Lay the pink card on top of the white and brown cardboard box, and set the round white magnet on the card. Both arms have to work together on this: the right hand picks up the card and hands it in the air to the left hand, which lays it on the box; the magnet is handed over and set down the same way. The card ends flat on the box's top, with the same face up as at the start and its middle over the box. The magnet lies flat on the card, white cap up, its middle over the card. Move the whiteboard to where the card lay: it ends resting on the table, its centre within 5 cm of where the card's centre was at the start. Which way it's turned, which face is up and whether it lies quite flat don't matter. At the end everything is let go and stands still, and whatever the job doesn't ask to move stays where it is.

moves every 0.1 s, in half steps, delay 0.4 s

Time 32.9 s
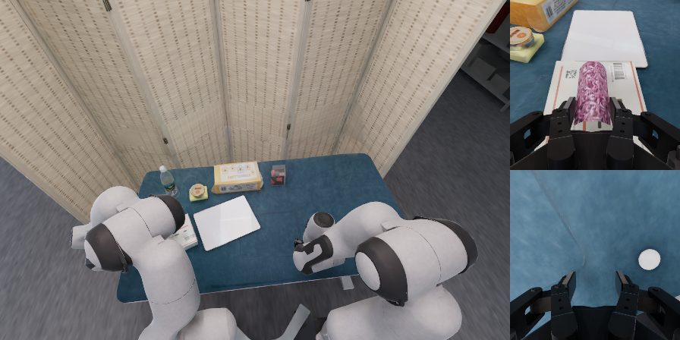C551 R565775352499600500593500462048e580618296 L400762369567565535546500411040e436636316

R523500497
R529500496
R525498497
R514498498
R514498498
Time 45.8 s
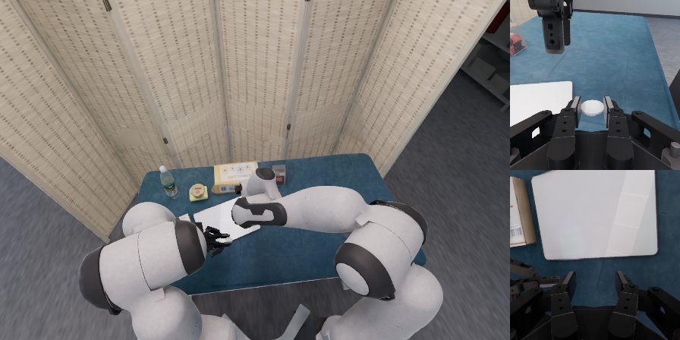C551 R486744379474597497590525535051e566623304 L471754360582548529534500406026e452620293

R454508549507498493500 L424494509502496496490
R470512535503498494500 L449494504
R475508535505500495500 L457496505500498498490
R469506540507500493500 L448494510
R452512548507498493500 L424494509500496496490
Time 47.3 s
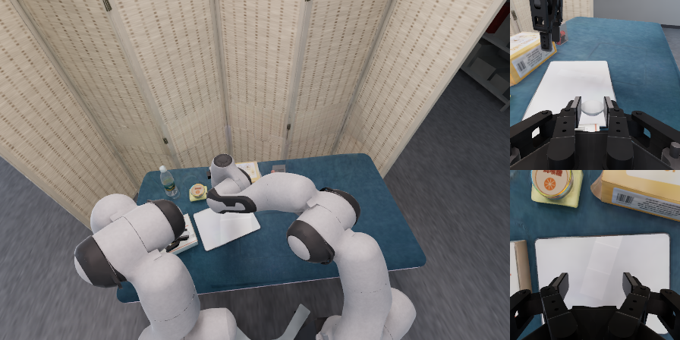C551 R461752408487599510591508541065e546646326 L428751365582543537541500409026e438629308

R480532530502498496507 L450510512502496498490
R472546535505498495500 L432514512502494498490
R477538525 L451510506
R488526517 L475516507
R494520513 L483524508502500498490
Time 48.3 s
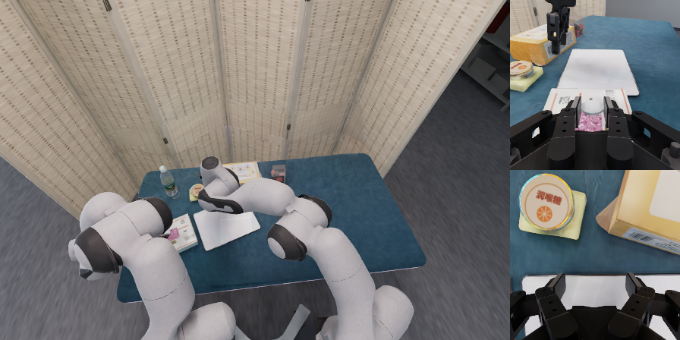C551 R450769421491599514590502543071e536667334 L403759368582540542546500411026e426642317

R497514506 L491512505
R495512505502500498500 L491510505
R495512505 L491508505
R498510504 L494504503
R500504502
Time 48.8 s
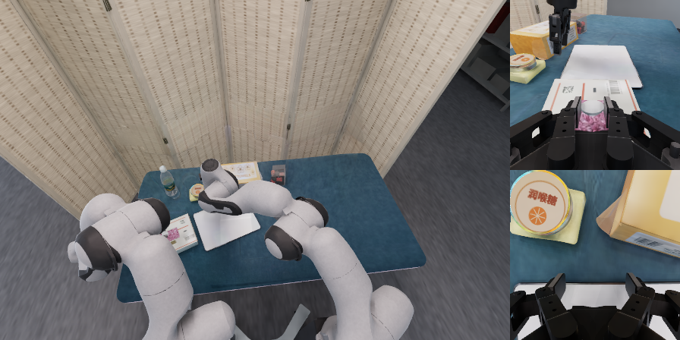C551 R449773422491599514590502543071e535672335 L401762368581540542546499411026e423646319

hold
hold
hold
hold
hold
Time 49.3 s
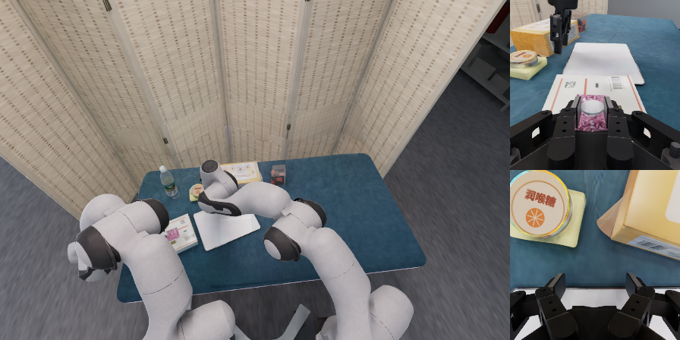C551 R448775423491599515590501543071e534674335 L400764369582540542546499411026e422648320

hold
R496504500 L504502502
R494508497 L509506505
R492510497 L509508505
R494510497 L507510505
R494510499 L507510505
R494510499 L507508505
R492512499502500498500 L507510505500498500490
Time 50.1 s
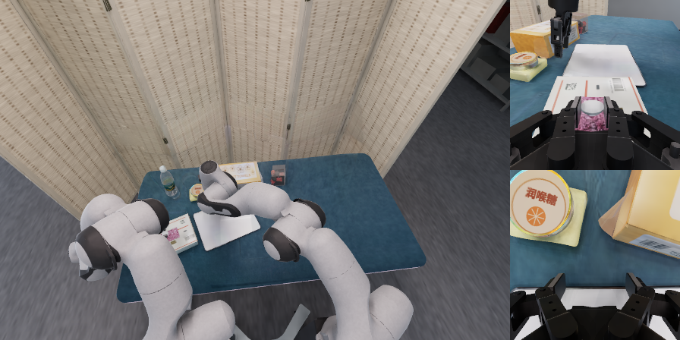C551 R448776422492599515590501543071e533674335 L401764370582539542546499411026e422648320

R494512499 L507510505
R494510497 L508510503
R496510500 L505512505
R496510501 L503514504
R496512501 L504512502
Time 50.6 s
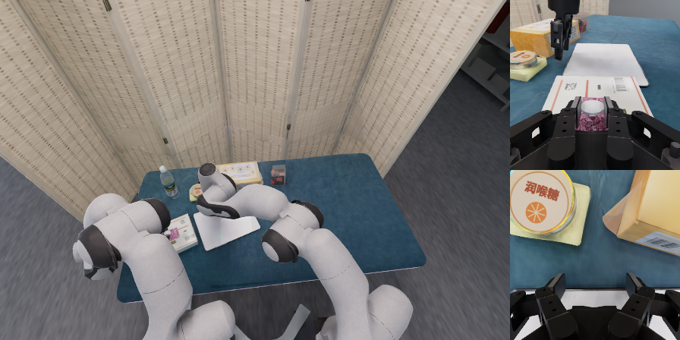C551 R446778421493598516590500543071e532676335 L402766371581539543547499412026e422649321

R496514500 L502506500
R498514502
R498510502
R498508502
R498506502
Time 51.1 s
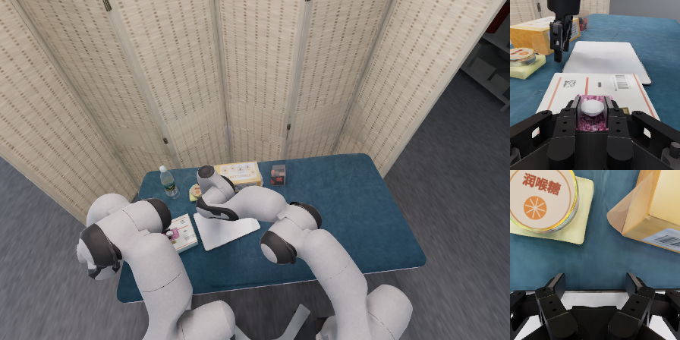C551 R446781421493599515590500543071e532678335 L404768372582539543547499412026e422650322

R498508502
R498510502
R498508502
R498508502
R498510502
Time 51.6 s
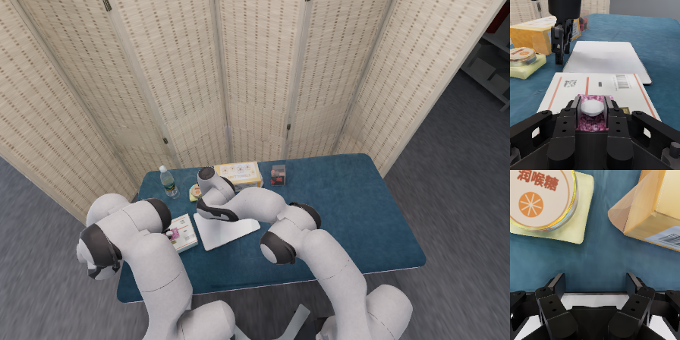C551 R446783421493599515590500543071e531680335 L403768372581539543547500412026e422650322

R500500500
hold
hold
hold
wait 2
R500500496 L500500500500500500522
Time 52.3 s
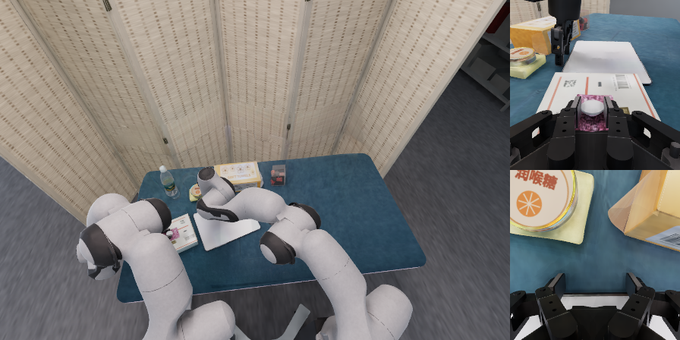C551 R446783421493599516590499543071e531680335 L404768372581539543547499412026e422650322

R503498492 L500500500500500500522
R505498491 L500498500500500500522
R505498491 L500498500500500500514
R505498491 L500492500500500500505
R507498489 L500486500
R514500486 L496474500
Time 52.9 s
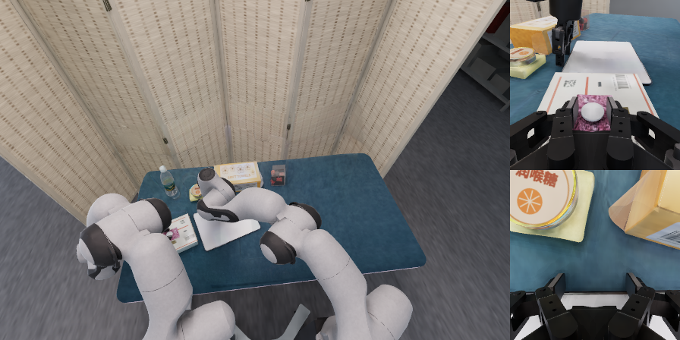C551 R446783420493598516590500543071e532678335 L404768372581539543547500412043e422649322

R518500482 L494468497
R523500477498502500500 L489454493495500507506
R526500473 L485444490492500513506
R526500469 L483434490492500519513
R528500467500502500500 L483438488490500519509
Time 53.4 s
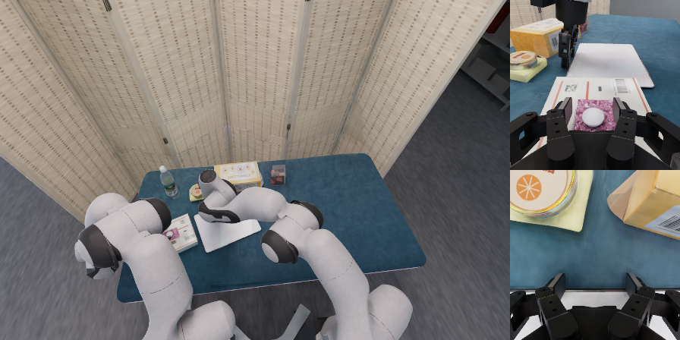C551 R449783417493598516590500543071e533673334 L403764371581539543547500412048e424645319

R530500465 L482446486487500523517
R530498467 L481444490485500526511
R528498469500502500500 L481446490484500528519
R526500471 L483450488487500527511
R521500476 L491476491492500513509
